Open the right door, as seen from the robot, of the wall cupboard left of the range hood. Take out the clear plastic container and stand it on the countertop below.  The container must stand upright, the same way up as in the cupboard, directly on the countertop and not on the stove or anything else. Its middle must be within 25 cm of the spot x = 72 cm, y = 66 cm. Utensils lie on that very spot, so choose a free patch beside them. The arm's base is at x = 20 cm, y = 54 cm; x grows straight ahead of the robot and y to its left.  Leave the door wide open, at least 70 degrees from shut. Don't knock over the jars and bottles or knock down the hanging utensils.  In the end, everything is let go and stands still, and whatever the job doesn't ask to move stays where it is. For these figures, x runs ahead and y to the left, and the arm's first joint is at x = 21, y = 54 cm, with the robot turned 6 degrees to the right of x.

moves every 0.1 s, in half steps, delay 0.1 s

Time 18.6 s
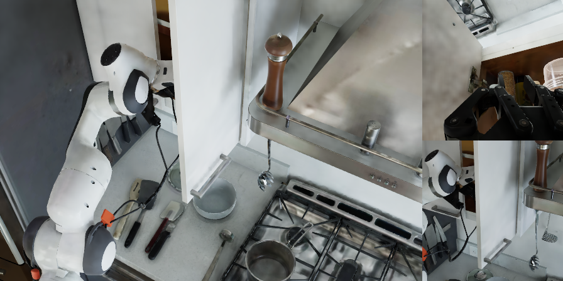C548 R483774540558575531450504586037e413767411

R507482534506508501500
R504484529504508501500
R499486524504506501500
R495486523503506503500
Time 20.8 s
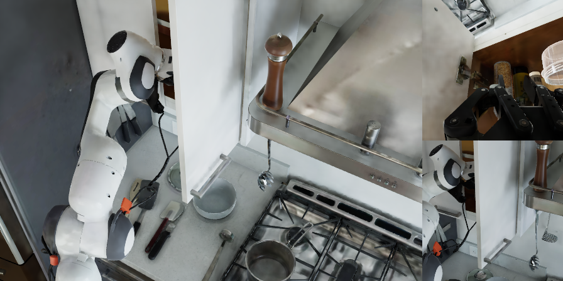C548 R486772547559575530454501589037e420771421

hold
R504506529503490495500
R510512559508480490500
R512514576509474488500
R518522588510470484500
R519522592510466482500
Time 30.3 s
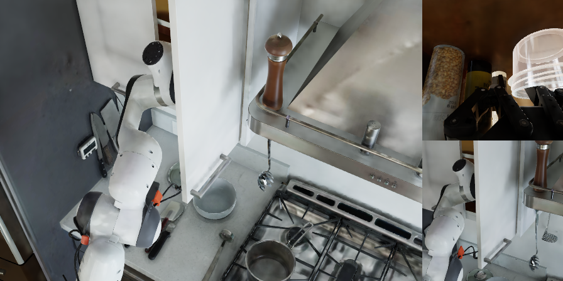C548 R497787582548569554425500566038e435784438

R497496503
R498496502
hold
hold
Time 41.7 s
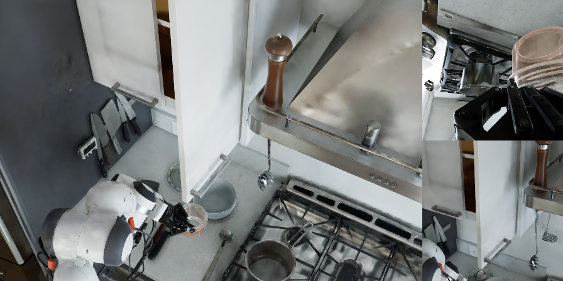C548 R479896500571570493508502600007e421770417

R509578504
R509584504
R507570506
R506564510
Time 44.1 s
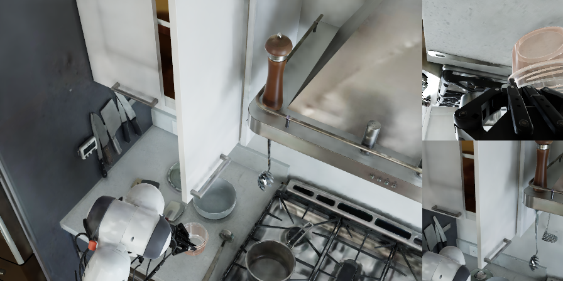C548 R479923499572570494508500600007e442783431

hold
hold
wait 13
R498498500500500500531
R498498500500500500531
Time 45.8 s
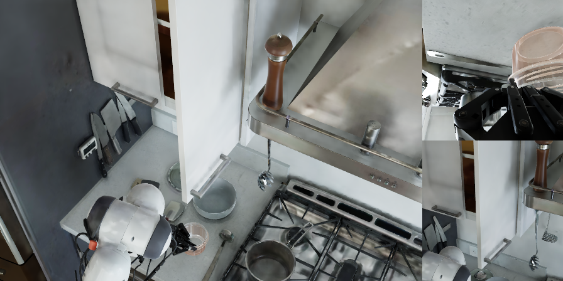C548 R479924499572569494508500600009e442783432

R498498500500500500528
R498498498500500500519
R498498498498500500510
hold
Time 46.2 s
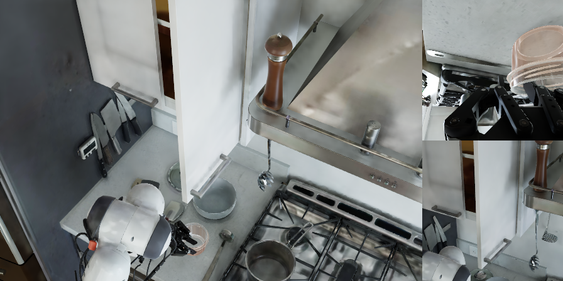C548 R479923499572569494508500600038e442782431

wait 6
R492472500
R482444500
R469412503
R460392504
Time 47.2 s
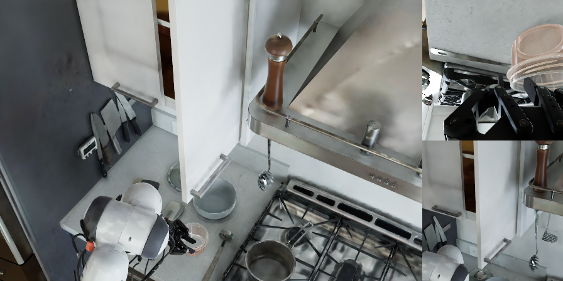C548 R477919499571570492510501600038e437780429

R449376501
R443368500
R460404497
R480440496
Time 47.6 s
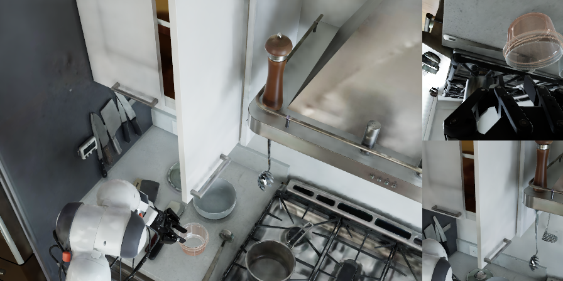C548 R468901501572569491510502599038e425772422

R495478495
hold
R500510502503498507500
R501510506503498507500
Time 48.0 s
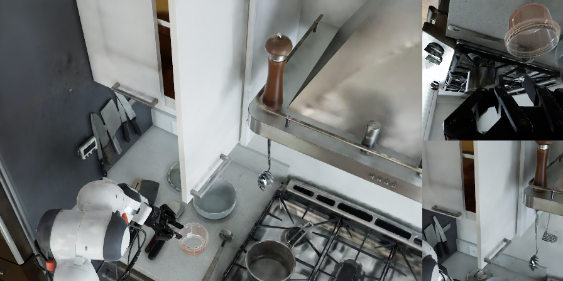C548 R468897499573568493509501600038e418770418

R503508505
R503504505
R502502502
hold
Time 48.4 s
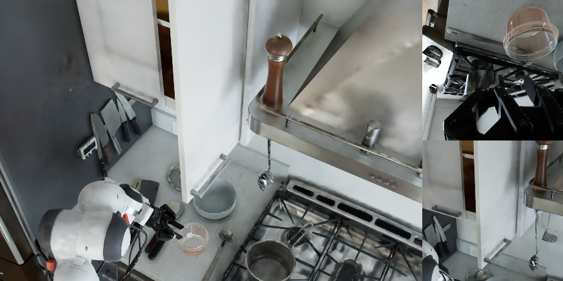C548 R468898500572569493509501600038e418770418

hold
hold
hold
hold
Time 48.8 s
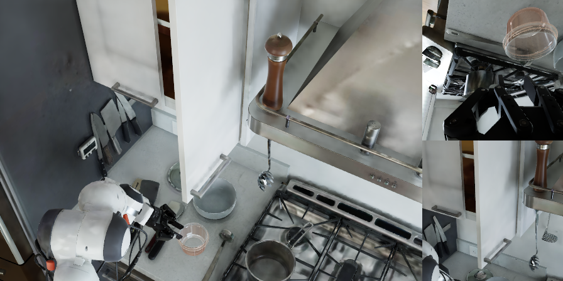C548 R468898500572569494508500600038e418770418

hold
hold
hold
hold
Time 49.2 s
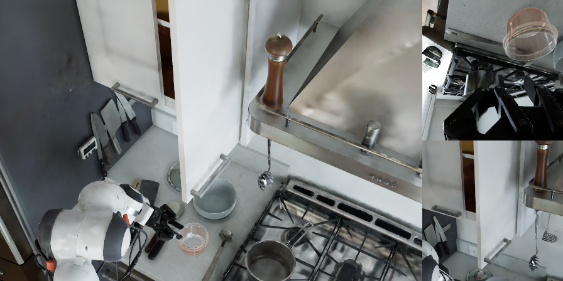C548 R468898500572569494508500600038e418770418

hold
hold
hold
hold
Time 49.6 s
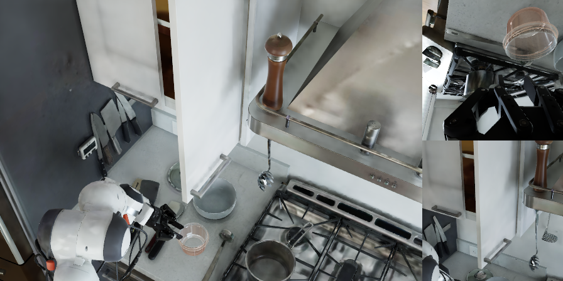C548 R468898500572569494508500600038e418770418

done
